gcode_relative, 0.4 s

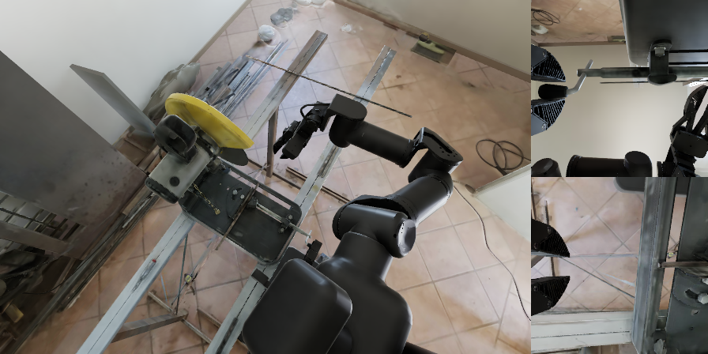R 331 -438 93, 32 25 -91, 94 -1 33, 21. L 59 -206 109, 0 -100 -9, 0 -9 100, 19. Camera 134 -17 1025, 19 -31 -93, -85 -53 0

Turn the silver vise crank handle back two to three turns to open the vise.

T1 G91 G1 X9.6 Y46.5 Z-18.2 A-5.3 B3.5 C0.3 S21.8
T2 G91 G1 X0.0 Y0.0 Z0.0 A0.0 B0.0 C0.0 S17.5
